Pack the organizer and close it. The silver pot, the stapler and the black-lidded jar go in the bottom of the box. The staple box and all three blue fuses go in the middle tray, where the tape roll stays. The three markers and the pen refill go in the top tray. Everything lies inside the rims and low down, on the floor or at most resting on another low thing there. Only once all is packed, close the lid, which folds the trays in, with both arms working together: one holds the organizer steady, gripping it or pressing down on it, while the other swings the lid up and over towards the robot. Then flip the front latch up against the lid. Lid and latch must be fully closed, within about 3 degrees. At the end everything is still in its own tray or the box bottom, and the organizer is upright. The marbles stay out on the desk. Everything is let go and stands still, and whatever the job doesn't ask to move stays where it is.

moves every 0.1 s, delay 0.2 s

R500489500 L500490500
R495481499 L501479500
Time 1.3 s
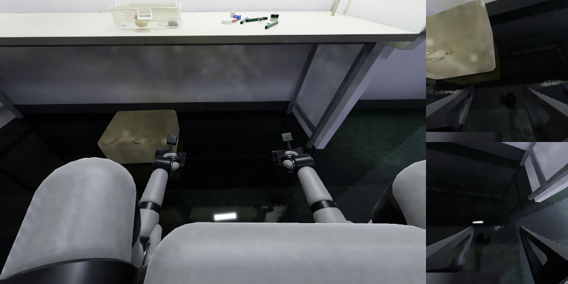C545 R590658379517565574597476499089e575606263 L449662380490566574598519496090e456607263

R495469500 L500468500500501500500
R496467499 L499466499
R498465499 L498466498499501500500
R497466498 L499466498
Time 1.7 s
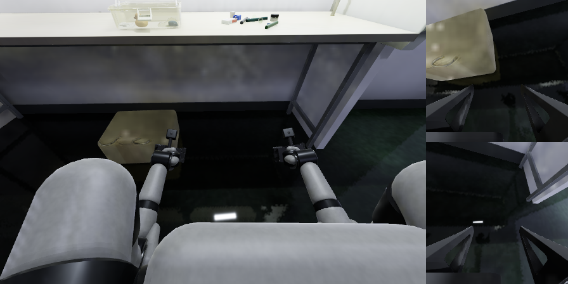C545 R589649379517565574597476499089e577606262 L449652380490566574598519495090e454607262

R497465498e500500501 L499464499499502500500
R496464499e499499503 L500464500
R496463500 L500461502e496495507
R494463501 L501461502500502499500
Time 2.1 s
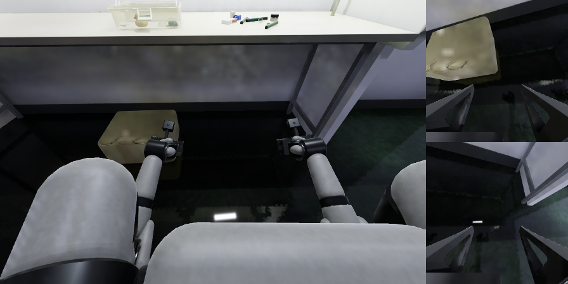C545 R591634377518566573597475498089e579605262 L449637378491568573598520494090e451606262

R495462501 L500462501
R496463500 L501461501500502500500
R495463500 L501461501
R496463500 L501461501500502500500
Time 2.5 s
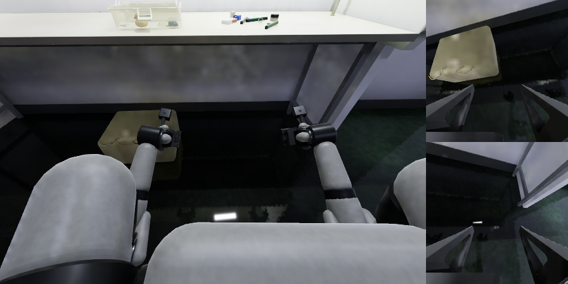C545 R590619377518566573597475498089e580603265 L448623378492568573598520493090e449603265

R495462501 L501461501500502499500
R495462500 L501461501
R495455500 L502453501500503500500
R496447500 L503446500499503500500
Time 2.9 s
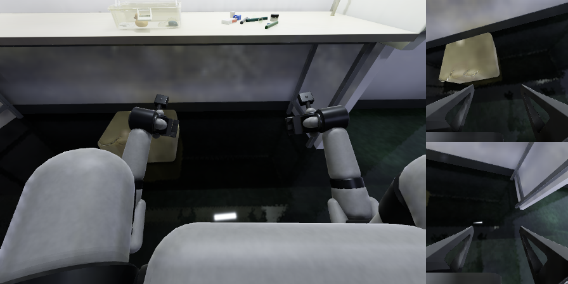C545 R590605377518566573597476498089e583599270 L448609378493569572598519492090e446599271

R495442501 L501440501
R496442500 L502440501501503500500
R501450498e519459508 L496448500e478452511
R504454500501499499500 L493451501499500502500
